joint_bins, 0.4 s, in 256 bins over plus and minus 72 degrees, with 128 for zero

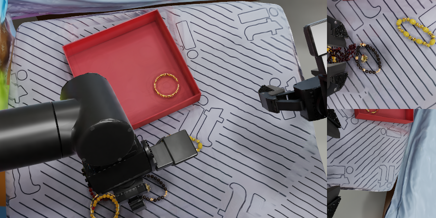R joints -32 -73 51 -131 -105 33 -59, 410 -248 173, 58 1 -82, 15 -98 9, 82. L joints -75 29 -103 -107 97 73 29, 276 88 48, -1 0 -100, -97 -25 1, 29. Camera 160 40 869, 31 -6 -95, -18 -98 0

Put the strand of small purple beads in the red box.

128 128 128 128 128 128 128 255 121 128 127 127 134 128 128 68
